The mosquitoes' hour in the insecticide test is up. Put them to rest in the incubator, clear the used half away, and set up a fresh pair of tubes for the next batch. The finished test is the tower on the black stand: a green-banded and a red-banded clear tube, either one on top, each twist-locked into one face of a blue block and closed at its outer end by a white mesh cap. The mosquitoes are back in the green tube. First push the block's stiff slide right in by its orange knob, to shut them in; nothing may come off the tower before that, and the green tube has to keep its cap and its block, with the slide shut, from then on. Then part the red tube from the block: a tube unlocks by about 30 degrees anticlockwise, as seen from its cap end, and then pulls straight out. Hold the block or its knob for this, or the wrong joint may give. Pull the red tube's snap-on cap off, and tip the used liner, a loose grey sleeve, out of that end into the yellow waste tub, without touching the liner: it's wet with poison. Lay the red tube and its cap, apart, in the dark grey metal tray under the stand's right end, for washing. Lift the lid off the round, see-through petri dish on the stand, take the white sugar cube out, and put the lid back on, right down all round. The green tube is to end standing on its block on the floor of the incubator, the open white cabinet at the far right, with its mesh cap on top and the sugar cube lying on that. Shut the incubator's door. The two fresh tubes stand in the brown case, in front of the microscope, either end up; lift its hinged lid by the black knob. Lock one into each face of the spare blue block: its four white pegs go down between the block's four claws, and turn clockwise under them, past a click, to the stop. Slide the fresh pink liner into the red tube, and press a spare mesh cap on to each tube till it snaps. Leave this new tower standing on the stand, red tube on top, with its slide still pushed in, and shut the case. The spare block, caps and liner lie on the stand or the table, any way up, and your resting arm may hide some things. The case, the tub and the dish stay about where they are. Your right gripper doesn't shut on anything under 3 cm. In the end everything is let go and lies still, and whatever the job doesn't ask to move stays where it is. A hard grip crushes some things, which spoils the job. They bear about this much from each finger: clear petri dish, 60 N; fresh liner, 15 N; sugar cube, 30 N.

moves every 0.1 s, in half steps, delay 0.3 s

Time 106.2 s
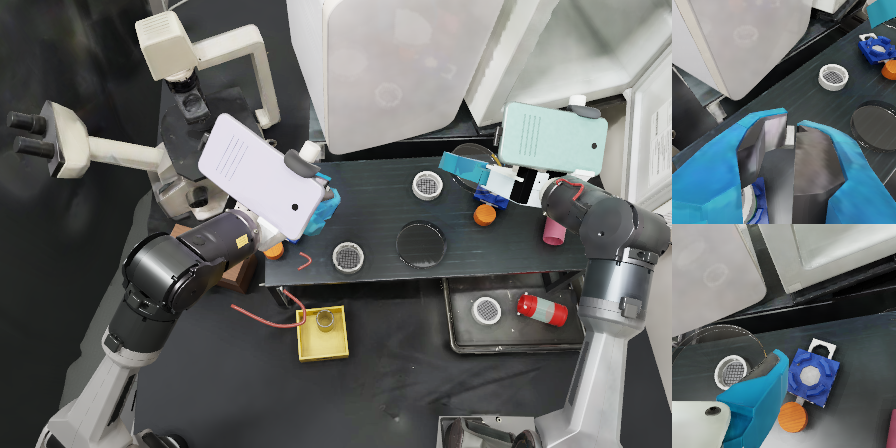C567 R555656343484568572597523499098 L492650330552558563577500436011

L467504502497494501500
L470508501
L472512498496496502500
L478510497
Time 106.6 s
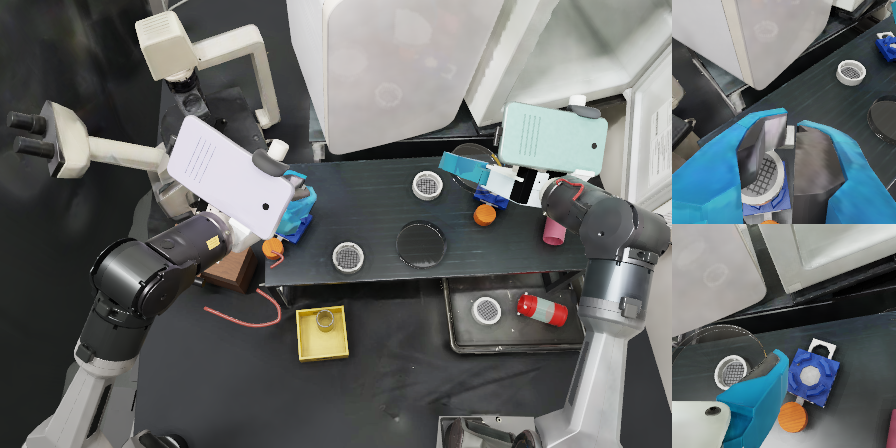C567 R555656343484568572597523499098 L483649330549558566580501440011

L483508496
L483510496496498502500
L485512494
L485514494496496502500
